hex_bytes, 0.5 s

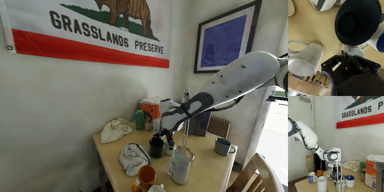R 192 477 540, 17 99 -1, 7 0 100, 7. Camera 544, 0 21 98, 100 -1 0

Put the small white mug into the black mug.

7557EE5A5800800800FFD
